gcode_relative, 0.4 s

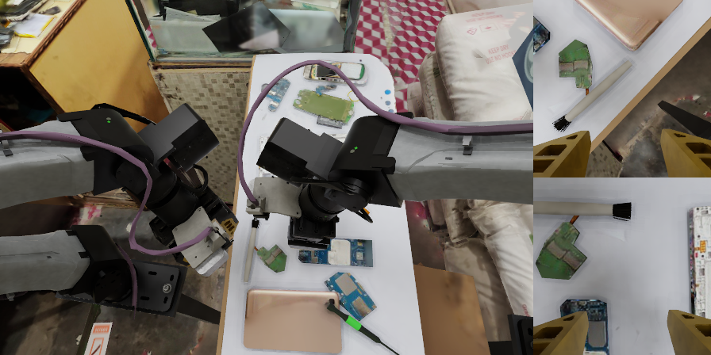R 138 70 37, 6 28 -96, 99 6 8, 55. L 77 203 46, -21 -39 -90, -75 65 -10, 50. Camera -55 58 552, 45 14 -88, 15 -99 -8

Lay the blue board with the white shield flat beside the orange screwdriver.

T1 G91 G1 X-27.2 Y-38.5 Z3.3 A0.2 B0.4 C-0.4 S55.7
T2 G91 G1 X0.0 Y0.0 Z0.0 A0.0 B0.0 C0.0 S49.3
